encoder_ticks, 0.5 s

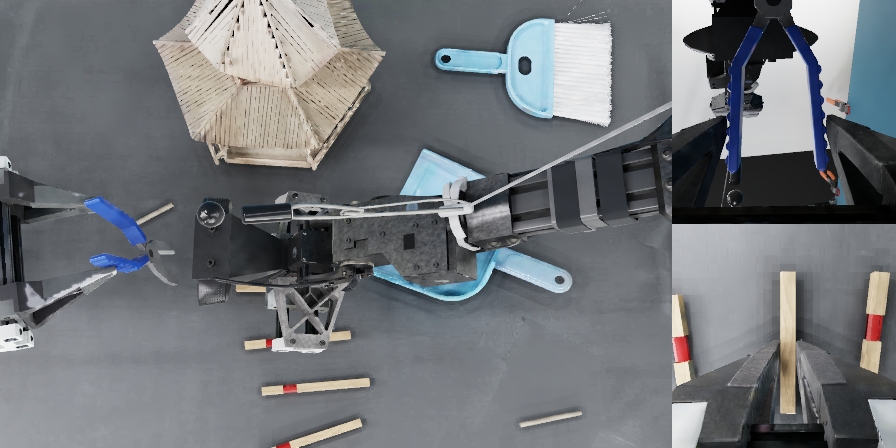R joints 2 31 5 2 30 -1, -14 65 16, -1 40 -92, 100 2 -1, 7. L joints -40 -37 79 112 57 42, -14 196 204, 20 -97 -12, 98 21 -3, 53. Camera -171 -8 809, 27 1 -96, 2 -100 -1
2067,2404,2103,2068,2392,2042,7,1598,1623,2944,3325,2697,2531,53

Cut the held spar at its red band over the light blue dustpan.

2067,2404,2100,2065,2390,2038,0,1593,1638,2951,3330,2700,2531,49
